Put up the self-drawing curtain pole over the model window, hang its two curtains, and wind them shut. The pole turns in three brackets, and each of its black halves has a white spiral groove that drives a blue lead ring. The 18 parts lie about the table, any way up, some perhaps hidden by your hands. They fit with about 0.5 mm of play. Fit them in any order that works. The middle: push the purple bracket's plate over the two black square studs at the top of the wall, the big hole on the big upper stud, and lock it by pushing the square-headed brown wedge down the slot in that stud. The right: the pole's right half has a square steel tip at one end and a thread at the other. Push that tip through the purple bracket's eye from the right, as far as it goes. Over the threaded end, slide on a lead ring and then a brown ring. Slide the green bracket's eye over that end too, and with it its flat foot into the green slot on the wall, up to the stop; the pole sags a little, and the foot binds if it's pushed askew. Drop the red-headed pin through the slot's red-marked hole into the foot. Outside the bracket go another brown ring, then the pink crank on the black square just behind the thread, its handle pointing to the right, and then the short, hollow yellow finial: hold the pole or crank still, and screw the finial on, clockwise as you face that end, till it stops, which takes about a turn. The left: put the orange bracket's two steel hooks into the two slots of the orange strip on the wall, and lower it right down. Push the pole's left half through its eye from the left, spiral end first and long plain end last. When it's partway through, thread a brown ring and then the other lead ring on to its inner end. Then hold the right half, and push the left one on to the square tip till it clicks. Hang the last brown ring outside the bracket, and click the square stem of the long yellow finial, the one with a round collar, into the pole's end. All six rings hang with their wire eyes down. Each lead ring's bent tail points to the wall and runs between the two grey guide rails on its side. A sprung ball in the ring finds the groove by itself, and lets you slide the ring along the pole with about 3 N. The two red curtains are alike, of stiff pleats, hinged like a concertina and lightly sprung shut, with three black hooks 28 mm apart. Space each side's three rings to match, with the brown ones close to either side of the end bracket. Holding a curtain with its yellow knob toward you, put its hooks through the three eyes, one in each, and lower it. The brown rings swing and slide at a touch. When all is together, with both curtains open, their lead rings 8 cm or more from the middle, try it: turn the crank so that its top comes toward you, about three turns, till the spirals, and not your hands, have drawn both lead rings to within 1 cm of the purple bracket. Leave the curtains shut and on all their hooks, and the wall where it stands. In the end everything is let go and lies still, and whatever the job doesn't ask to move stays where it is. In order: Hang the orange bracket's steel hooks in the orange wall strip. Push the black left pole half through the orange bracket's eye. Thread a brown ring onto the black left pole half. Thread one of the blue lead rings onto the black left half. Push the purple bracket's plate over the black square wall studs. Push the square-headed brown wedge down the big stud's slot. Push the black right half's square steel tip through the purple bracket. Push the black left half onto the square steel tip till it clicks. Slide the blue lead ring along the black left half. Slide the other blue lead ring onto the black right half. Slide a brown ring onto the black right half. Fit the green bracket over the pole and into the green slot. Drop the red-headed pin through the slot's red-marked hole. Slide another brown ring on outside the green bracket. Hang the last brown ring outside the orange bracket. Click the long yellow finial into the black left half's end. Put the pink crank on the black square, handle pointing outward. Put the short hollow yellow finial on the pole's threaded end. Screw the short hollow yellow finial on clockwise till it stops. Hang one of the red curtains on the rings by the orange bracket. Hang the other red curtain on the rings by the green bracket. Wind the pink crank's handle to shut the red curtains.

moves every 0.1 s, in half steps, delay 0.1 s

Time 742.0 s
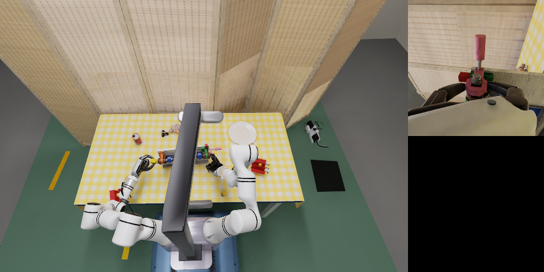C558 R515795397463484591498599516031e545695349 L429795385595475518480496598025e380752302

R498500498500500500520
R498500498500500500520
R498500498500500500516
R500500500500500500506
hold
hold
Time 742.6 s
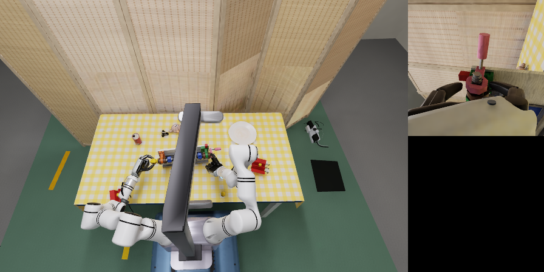C558 R515795397463484591497599516041e545696350 L429795385595475518480496598025e380752302

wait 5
R512506475500498498500
R524510447502496498500
R524512445
R514506471508486497500
R505500488518472495500
R511502489518470493500
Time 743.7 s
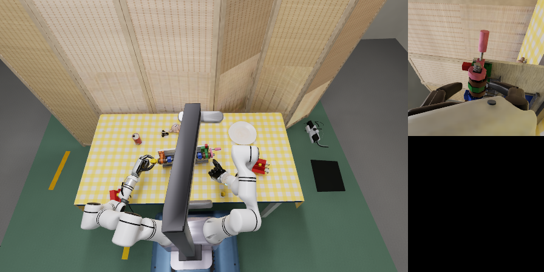C558 R518796388454481587498598521041e549701351 L429795385595475518480496598025e380752302

R509500489518470493500
R509502487520470493500
R511502487520470493500
R511502485520470495500
R511500485520470493500
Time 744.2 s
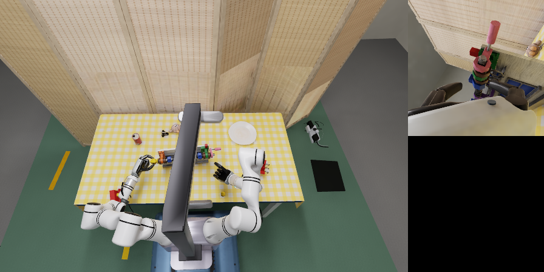C558 R521797384430471565496593538041e557710353 L429795385595475518480496598025e380752302

R511502483520470493500
R511502483522470494500
R511502481522472494500
R511502481522472494500
R511502479522472494500
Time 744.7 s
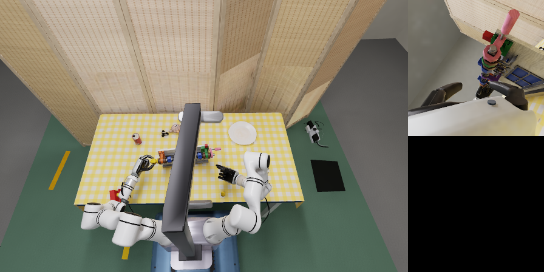C558 R524797380414466538490584554042e564717352 L429795385595475518480496598025e380752302

R513502479524472494500
R513502479524474494500
R513502479525474492500
R512502477525474492500
R512504477525474492500
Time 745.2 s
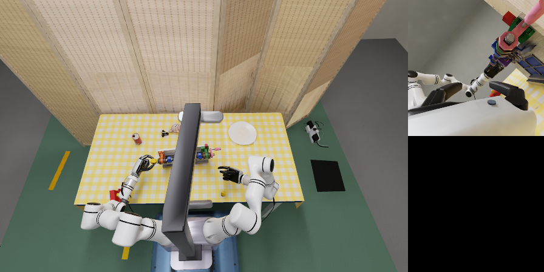C558 R527798375406468507481571568042e569724350 L429795385595475518480496598025e380752302

R512504477525476492500
R512504477525476490500
R512504477525476490500
R512504477527478490500
R512506475527480488500
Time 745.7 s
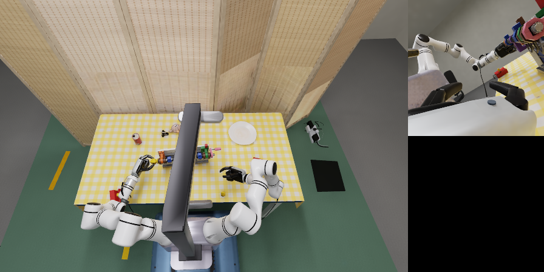C558 R531800369404479479471556578042e573727348 L429795385595475518480496598025e380752302

R510508475527480488500
R509508479527480486500
R509508479525482486500
R509508479525484484500
R509508481527484484500
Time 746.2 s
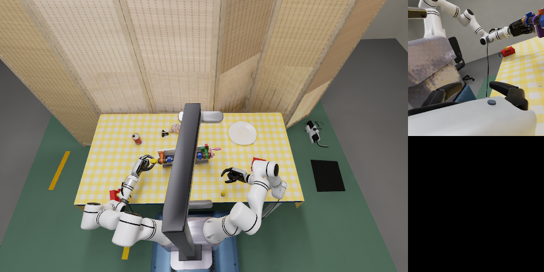C558 R533803363409501459463539584042e575728347 L429795385595475518480496598025e380752302

R505510482525484482500
R505512482525486482500
R505514484523488480500
R505516484524488478500
R503518488522488477500
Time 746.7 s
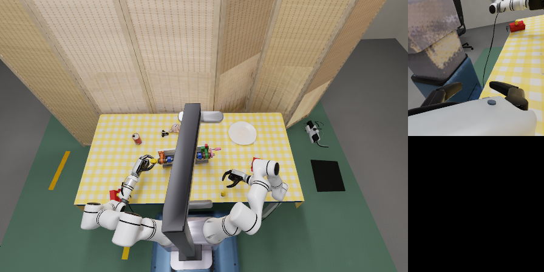C558 R535807358419529450456526586042e575726348 L429795385595475518480496598025e380752302

R501520488522490477500
R501522488522490475500
R501524488520490475500
R499528492518488473500
R499530492518490473500
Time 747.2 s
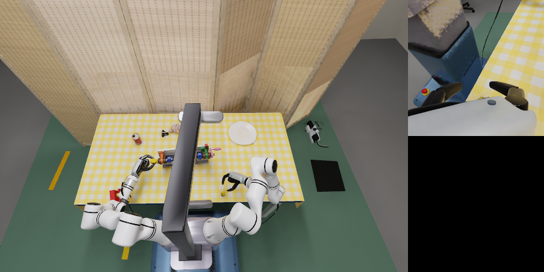C558 R536813355435558450451518585042e572723349 L429795385595475518480496598025e380752302

R497536492518490473500
R493542491516488473500
R492542493507494486500
R494538496
R500534496
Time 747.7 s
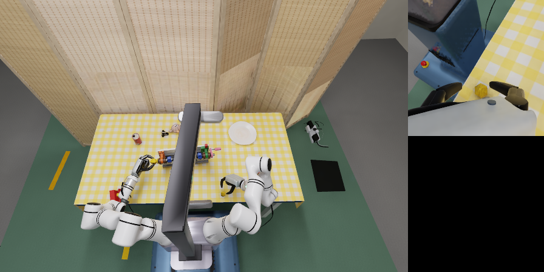C558 R535823353452575454447517583042e567725351 L429795385595475518480496598025e380752302

R496526498
R496522498
R498518500
R500516500
R498516500
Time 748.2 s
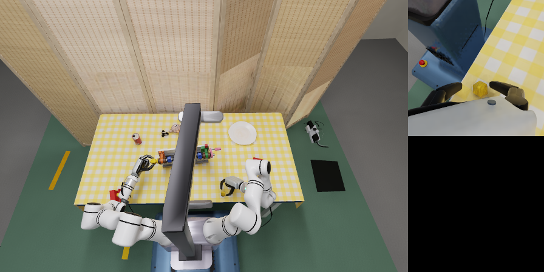C558 R535829353452575454447517583042e568731350 L429795385595475518480496598025e380752302

R498516498
R498514498
R498508498
hold
hold
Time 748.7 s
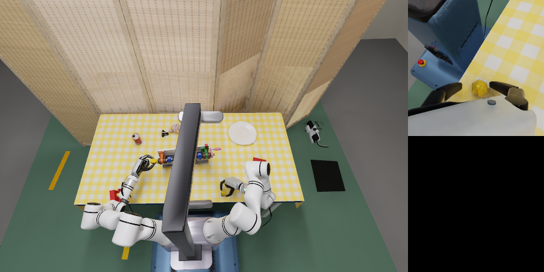C558 R535832353452575454447517583042e568734349 L429795385595475518480496598025e380752302

hold
R498512500500498498500
R498522500
R498522500
R500512500
R500510500
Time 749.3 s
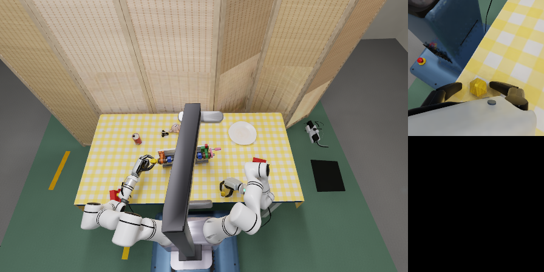C558 R535835353453575454447518583042e567736349 L429795385595475518480496598025e380752302

R500514500
R498516500
R498508500
R500506500
R500510500
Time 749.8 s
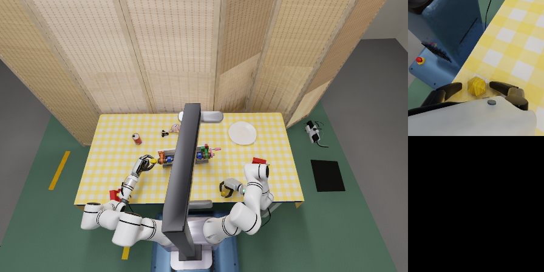C558 R535838353453575454447517583042e567738348 L429795385595475518480496598025e380752302

R500510500
R500504500
R500502500500500500460
R500500500500500500460
R500500500500500500480
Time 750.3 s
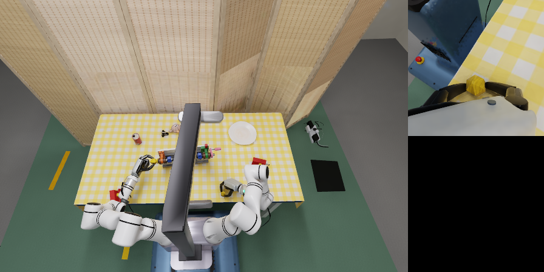C558 R535840353453575454447517583025e567739348 L429795385595475518480496598025e380752302

R500500500500500500480
R500500500500500500480
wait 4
R494458506
R489416509
R482422527495508514490
R478452533488518523490
R477468539486518523490
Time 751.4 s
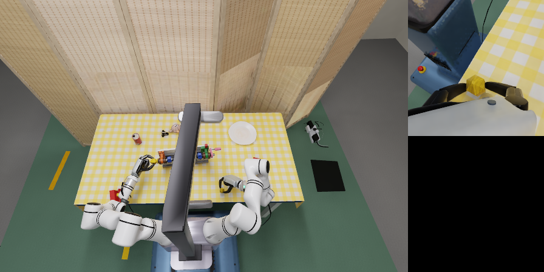C558 R531827356446570453450518585025e566730351 L429795385595475518480496598025e380752302

R475470544486518525490
R479472551488516525490
R481472551486516525490
R487474551486516525490
R489472551486516525490
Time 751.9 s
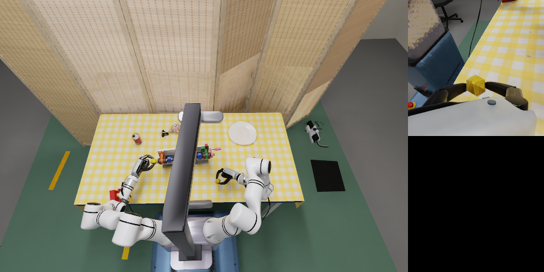C558 R525819368423547456461520590025e568728350 L429795385595475518480496598025e380752302

R493474550486516525490
R495472548486514525490
R501474544486514527490
R503474542486514527490
R503474538486514527490
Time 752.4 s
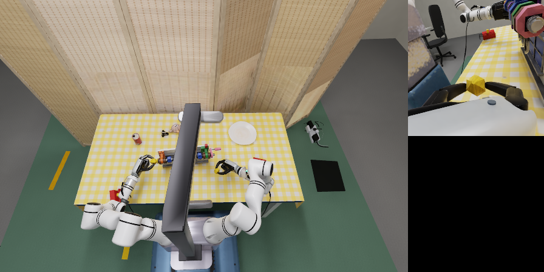C558 R524812380408519465470525592025e571731349 L430795385595475518480496598025e380752302

R503472538488512527490
R506474534486512529490
R508472533486512529490
R508474529486512527490
R508474529486512529490
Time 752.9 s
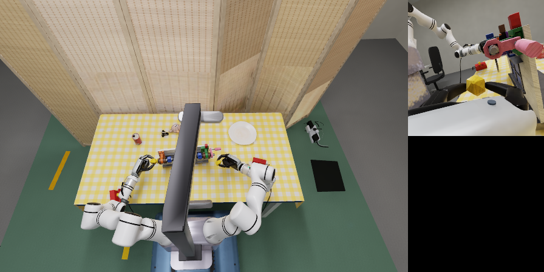C558 R526804390403489477475531592025e574737346 L430795385595475518480496598025e380752302

R506476524486510529490
R507478520488510529490
R505478518486510531490
R503480516486510531490
R499482512486508529490
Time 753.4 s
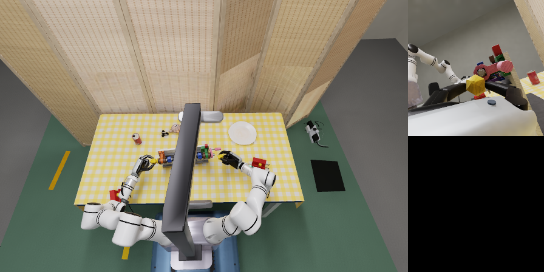C558 R528798397409460492475538589025e575744342 L430795385595475518480496598025e380752302

R499484510486508531490
R494488506488506527490
R488492503491504521490
R486492503493504520490
R492494501495502512490
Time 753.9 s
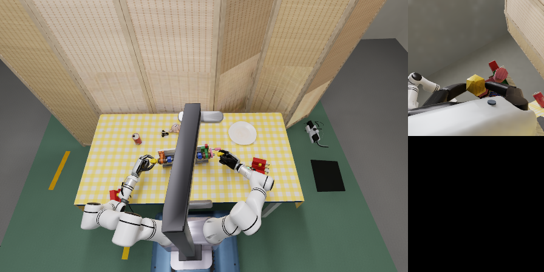C558 R527795399421439503471542586025e575750340 L430795385595475518480496598025e380752302

hold
hold
hold
R494498498
R488498497
R486498497502500498490
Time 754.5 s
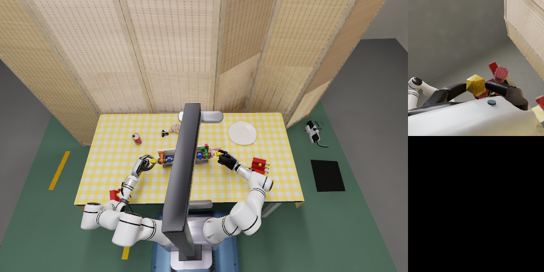C558 R525795399423436504470542586025e574751340 L430795385595475518480496598025e380752302

R492498499
hold
hold
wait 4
R496500500
R492500499
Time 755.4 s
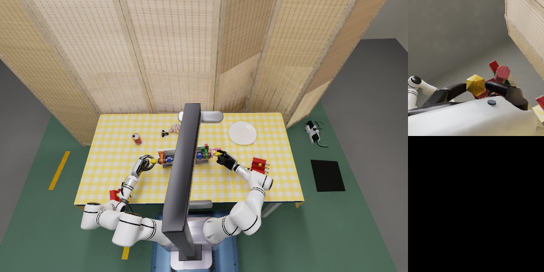C558 R524795399423437504470542586025e574750340 L430795385595475518480496598025e380752302

R492500499
R492500499
R492500499500498502490
R488500497
R488502495
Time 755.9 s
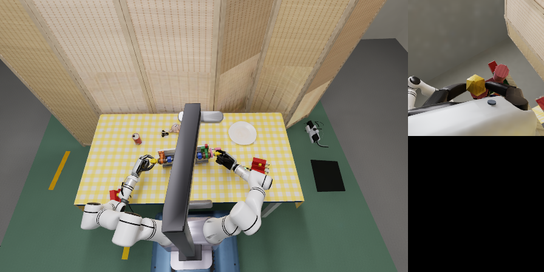C558 R522795399423437504471541586025e573750341 L430795385595475518480496598025e380752302

R492502495
R496500496
R496500496
R496500496
R496500496
R496500496
R496500496
R496500498
R496500498
R496500498
R496500498
R496500498
R494500496484500497490
R494500496468500496490
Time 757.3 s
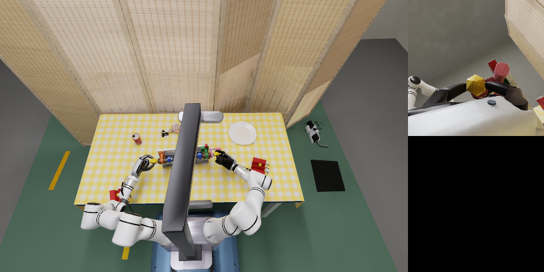C558 R522795399423437506470543585025e573748342 L429795385595475518480496598025e380752302

R494498498462498495490
R494500496462496493490
R494500496462496493490
R494498496462498493490
R494498496464498492490
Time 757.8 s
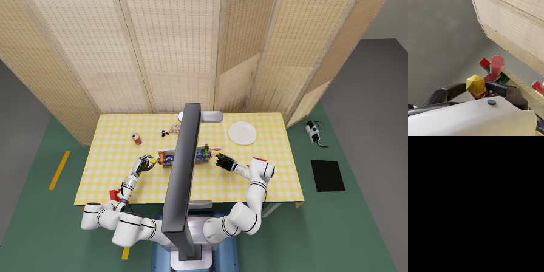C558 R522795399421445527473571565025e571730348 L429795385595475518480496598025e380752302

R492498495464496492490
R492498497464496494490
R492498497466496494490
R492496495466496494490
R492496495466496494490
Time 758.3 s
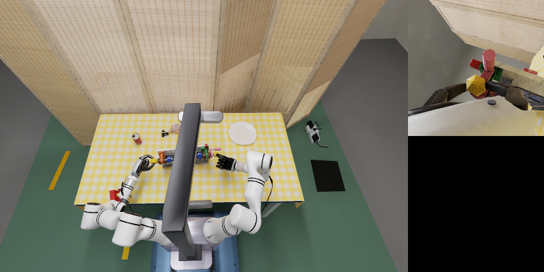C558 R522795398419461543477590537025e565715351 L429795385595475518480496598025e380752302

R492496497466496494490
R492496497466496494490
R492496497466494494490
R492496497466494494490
R492496497466496494490
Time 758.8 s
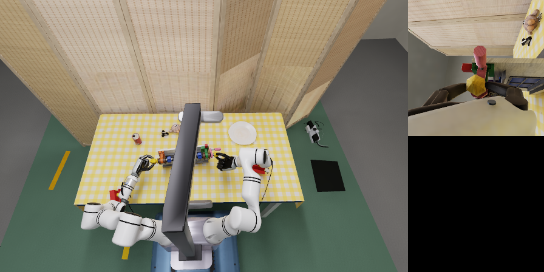C558 R522795398417482553481598504025e557708352 L429795385595475518480496598025e380752302

R492496497466496496490
R492496497466496496490
R492496497464496496490
R492496497480496499490
R492496497498494502490
